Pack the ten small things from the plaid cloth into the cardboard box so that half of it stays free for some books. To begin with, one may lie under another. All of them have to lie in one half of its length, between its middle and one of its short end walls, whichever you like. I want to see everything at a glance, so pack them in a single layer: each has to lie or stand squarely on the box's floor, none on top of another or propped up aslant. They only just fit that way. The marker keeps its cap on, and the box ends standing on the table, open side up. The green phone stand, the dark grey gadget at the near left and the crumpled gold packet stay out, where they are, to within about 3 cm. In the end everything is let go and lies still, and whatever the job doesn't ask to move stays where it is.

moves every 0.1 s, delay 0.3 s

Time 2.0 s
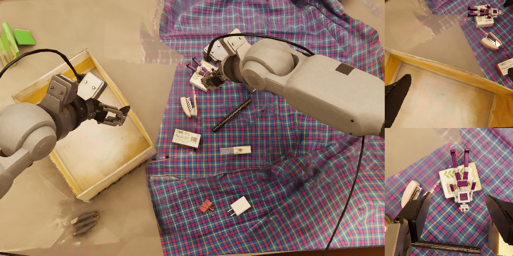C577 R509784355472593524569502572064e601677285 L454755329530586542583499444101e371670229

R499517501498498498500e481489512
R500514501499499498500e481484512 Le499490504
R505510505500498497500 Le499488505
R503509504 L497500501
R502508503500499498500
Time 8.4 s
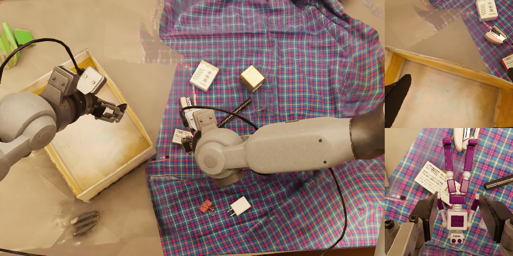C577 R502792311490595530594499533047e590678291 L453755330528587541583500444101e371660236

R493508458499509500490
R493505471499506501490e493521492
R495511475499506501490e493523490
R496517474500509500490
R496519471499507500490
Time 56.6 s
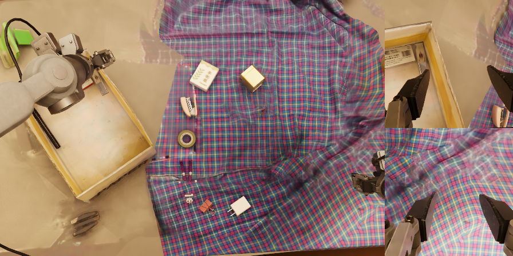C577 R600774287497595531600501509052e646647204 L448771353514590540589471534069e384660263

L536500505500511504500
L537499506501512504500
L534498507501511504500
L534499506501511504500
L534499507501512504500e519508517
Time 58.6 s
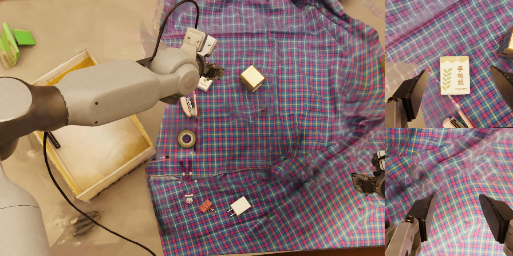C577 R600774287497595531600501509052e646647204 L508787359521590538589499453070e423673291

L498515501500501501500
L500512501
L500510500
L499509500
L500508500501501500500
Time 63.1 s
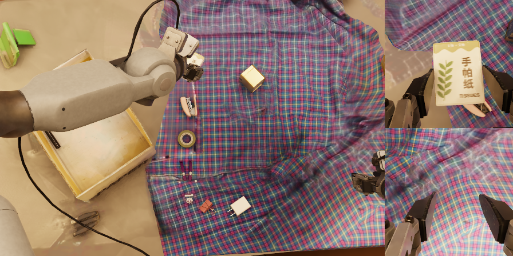C577 R600774287497595531600501509052e646647204 L495776355523590537586500448054e408664286

L476493488501508500490e482475489
L463493489500508501490
L479495493500505500490
L478497493500504500490
L474497488500507500490
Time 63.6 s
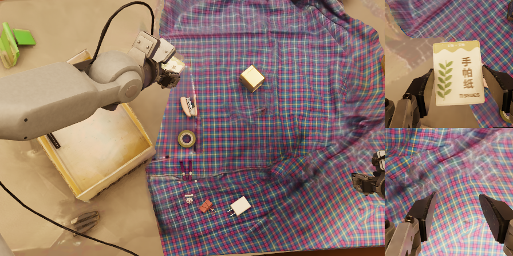C577 R600774287497595531600501509052e646647204 L482772349527590535580500440054e398656279

L463497488501507501490e482482481
L479498492500505500490e492485491
L479499492500505500490
L473499491501507500490
L463500488500507500490
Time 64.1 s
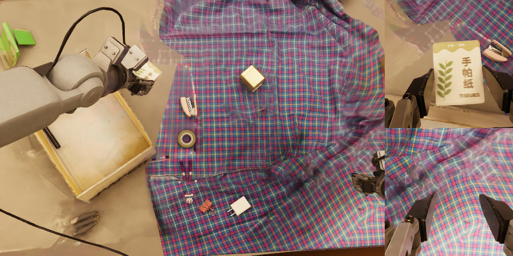C577 R600774287497595531600501509052e646647204 L469771345530590532574500432054e389649271

L478499493500504500490
L476500495501504501490
L473501491501507500490
L463504488500507500490
L476502494500504500490
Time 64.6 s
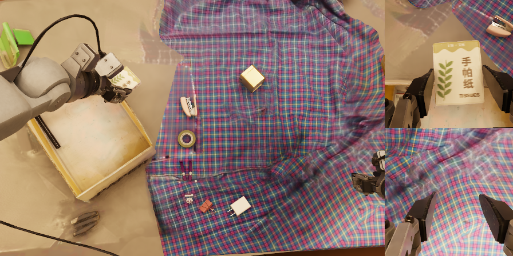C577 R600774287497595531600501509052e646647204 L457770340534590529565500424054e384646265

L481511497500501501490
L482521495500502500490
L476528490499502500490
L484533493
L490539496
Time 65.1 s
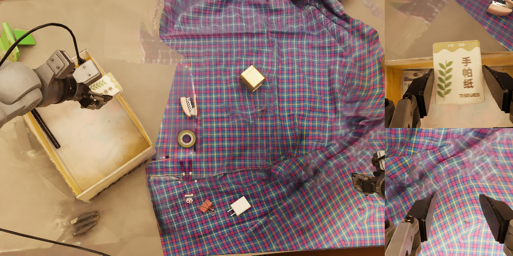C577 R600774287497595531600501509052e646647204 L445775337536589526559500419054e381646261

L499540497e508526511
L498524499e504518504
L502524502
L506529507
L505523502
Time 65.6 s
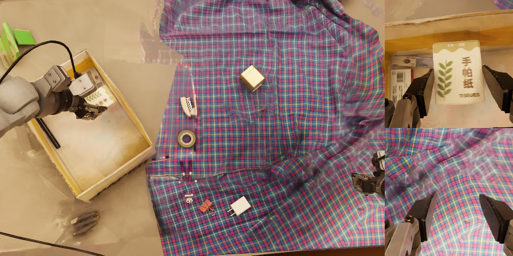C577 R600774287497595531600501509052e646647204 L440791334536590525558499419054e384654264

L499518500
L499518503
L500518501
L500515500
L500509501
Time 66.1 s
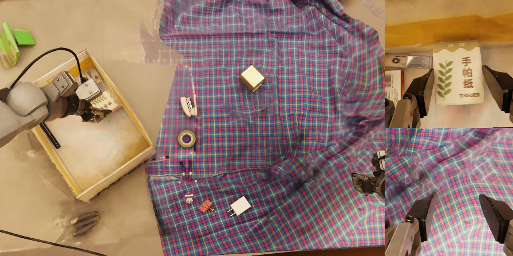C577 R600774287497595531600501509052e646647204 L442801336536590525558499419054e387661268

L500507501e501508498
L500503502501500500514e499506497
L500502500500500500505
hold
hold
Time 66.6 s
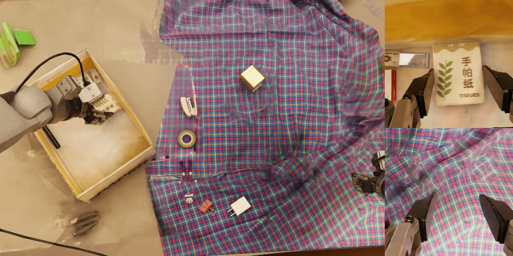C577 R600774287497595531600501509052e646647204 L442806336536590525558500419056e389665269

hold
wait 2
L501492500
L500485500
L501472502
L501464501
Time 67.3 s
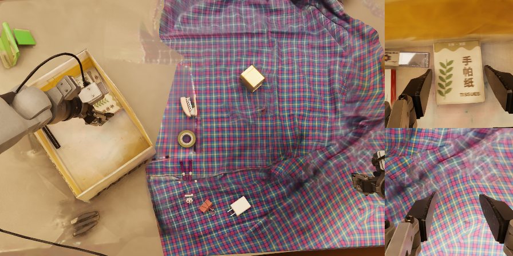C577 R600774287497595531600501509052e646647204 L442805336536590525558499419059e388664268

L502454502
L502449501
L503446502e482480472
L503445501e483483471
L505465503
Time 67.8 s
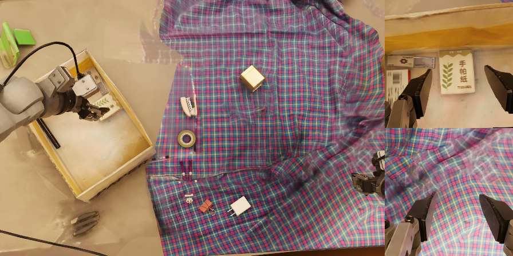C577 R600774287497595531600501509052e646647204 L441787336535590525558499419059e383655262

L505486504
L502499499
hold
hold
hold
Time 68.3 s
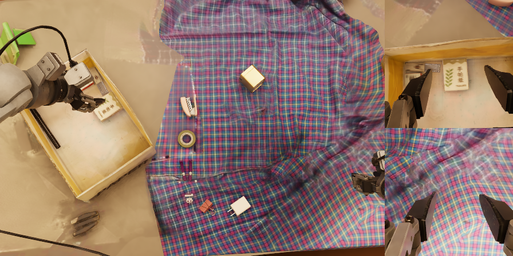C577 R600774287497595531600501509052e646647204 L442774337536590525558499419059e378649256

hold
L508500492500505501490
L517500483499509502490
L526500477498512502493
L530499476499514502500
L527499478499513501500
L526500477498512501500
L526500477499513502500
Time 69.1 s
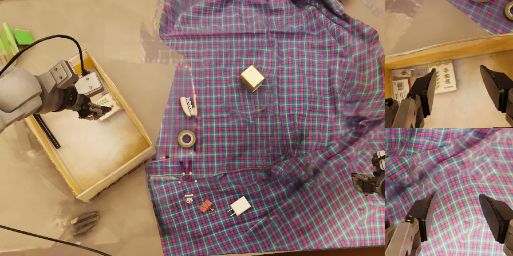C577 R600774287497595531600501509052e646647204 L450774328536591519544501410049e379648257

L526499478499513502500
L526499477499513502500
L527500476499513503500
L526500476499512502500
L526500477499513502500
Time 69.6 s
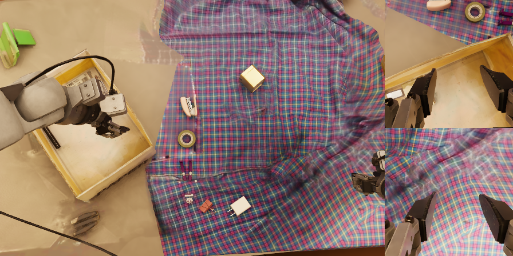C577 R600774287497595531600501509052e646647204 L462774317536593509523500403049e382647262

L526501476499513503500
L526500477500512502500
L525501477500513502500
L526503476500514502500
L525502477500512502500
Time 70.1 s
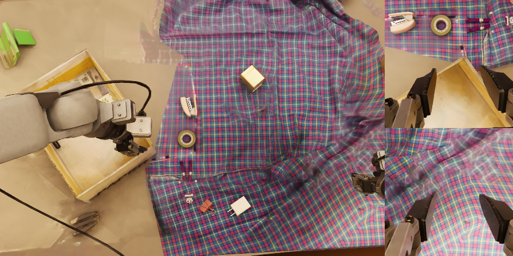C577 R600774287497595531600501509052e646647204 L474774304532595500501500400049e388645270

L524504476500512503500
L526505475500514503500
L525505476500513502500
L524506476500512502500
L526508475500513502500e533498527
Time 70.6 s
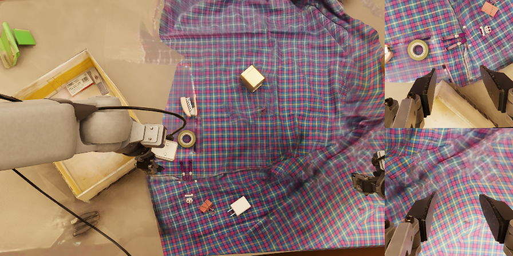C577 R600774287497595531600501509052e646647204 L487776292526596494475501403049e398645280

L525508476500513502500e535496526
L522510478500513502500
L523512478501513503500
L521513479501512502500
L521517481501512502500e541506519
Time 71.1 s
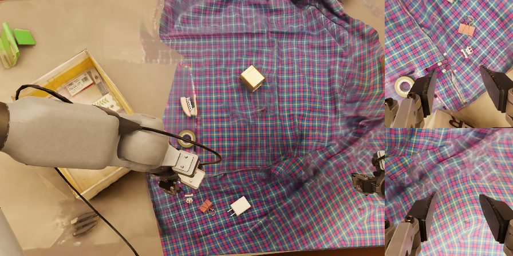C577 R600774287497595531600501509052e646647204 L497779281521597490456500410049e413646290

L519522483501512502500e544509518
L517522483501512502500
L508514491500507501500
L504514496
L501517500500502501500
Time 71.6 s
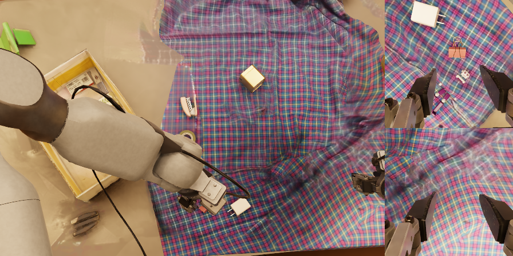C577 R600774287497595531600501509052e646647204 L507788271515598489437500422049e430650297

L502518497
L502514498e502515499
L502512498500501500500e499514498
L502509499
L502508499
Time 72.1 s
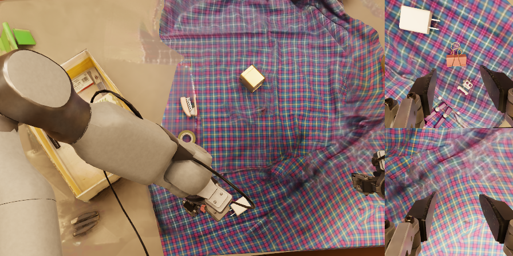C577 R600774287497595531600501509052e646647204 L508795270513598488434500425049e436656299

L502508499500501500500
L502508499
L502508499
L501505499e497508498
L501502499e496506498
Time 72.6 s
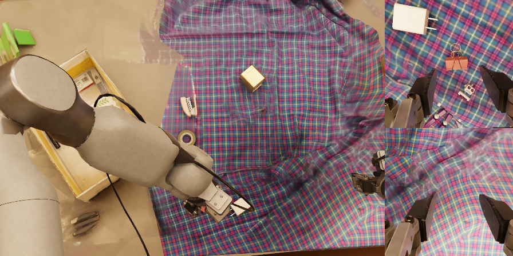C577 R600774287497595531600501509052e646647204 L508799270513599488433500425049e436660298

hold
hold
hold
hold
hold
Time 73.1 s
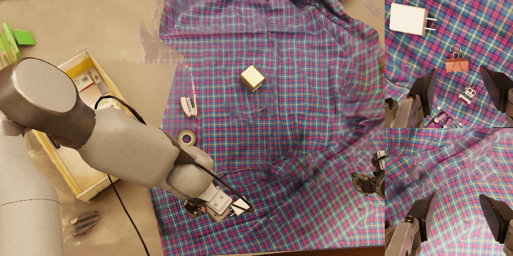C577 R600774287497595531600501509052e646647204 L509800270513598488433500425049e437663298

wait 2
L501508499
L501517498
L500520497
L499518498
L500514500e496516495
L501510500e494515495
L501505499500500499471
L501501500500501500471
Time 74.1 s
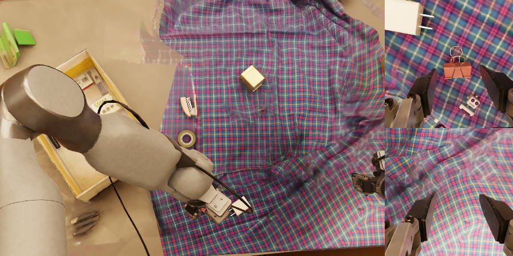C577 R600774287497595531600501509052e646647204 L509808269513599488433500426049e437668297

L500500500500500500480
L500500499500500500489
L500500499500500500489
L500500499500500500489
L500492499
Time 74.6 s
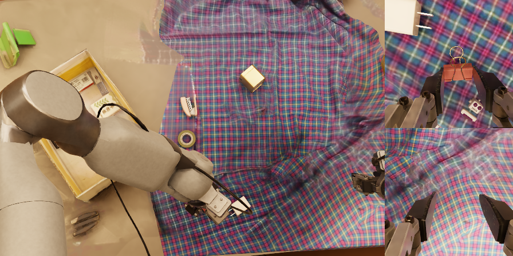C577 R600774287497595531600501509052e646647204 L509809269513598488433500426031e436669296

L500484499
L501468501
L501456502
L503469502e488483500
L502489501e493496499
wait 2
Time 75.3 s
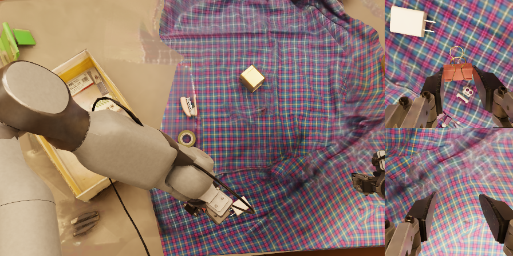C577 R600774287497595531600501509052e646647204 L509796269513599488433500426031e433662297

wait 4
L498485502
L495471505
L484462518
L473461527
L471472531501501500490
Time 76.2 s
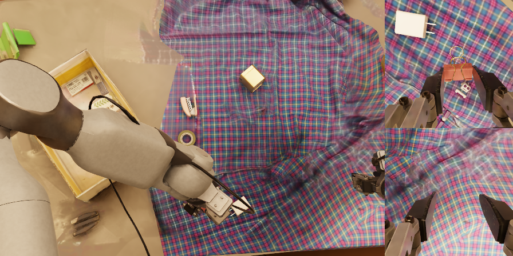C577 R600774287497595531600501509052e646647204 L508790269513598488433499426031e429657296

L473483528502502501490
L472488526502501502490
L481492519
L481495521502501501490e496484496
L476495523501503502490e494483495
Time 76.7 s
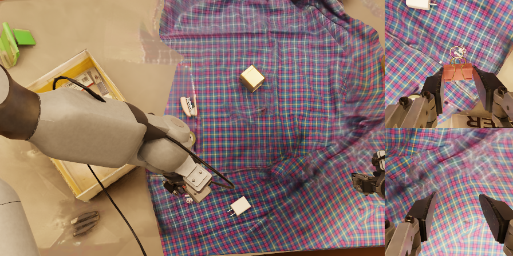C577 R600774287497595531600501509052e646647204 L495778281512599488431500428031e419642293

L469494529502502503490
L480496521
L480497520502501501490
L476498523502502501490
L470498529502501502490
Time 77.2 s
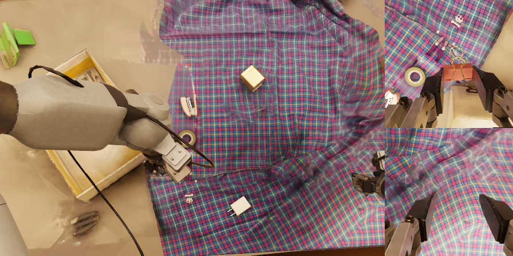C577 R600774287497595531600501509052e646647204 L485775292509599490429500430031e415635290

L479498521
L479498521502501502490
L475499523502502502490
L470499528502501502490
L479499521e492501495
